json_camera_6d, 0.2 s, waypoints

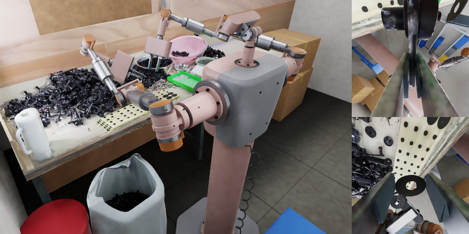R -125 -269 1342, -24 94 26, 89 31 -32, 38. L -176 -211 1259, 88 36 31, 36 -93 5, 6. Camera 740, 0 -83 -56
{"right": {"position": [-0.125, -0.269, 1.342], "rotation": [0.382, -0.156, 0.911, 0.894, 0.313, -0.321], "gripper": 0.038}, "left": {"position": [-0.176, -0.211, 1.259], "rotation": [-0.307, -0.070, 0.949, 0.360, -0.932, 0.047], "gripper": 0.006}}

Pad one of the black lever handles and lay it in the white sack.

{"right": {"position": [-0.145, -0.277, 1.312], "rotation": [0.336, -0.053, 0.940, 0.889, 0.347, -0.298], "gripper": 0.036}, "left": {"position": [-0.177, -0.211, 1.259], "rotation": [-0.307, -0.070, 0.949, 0.359, -0.932, 0.048], "gripper": 0.000}}
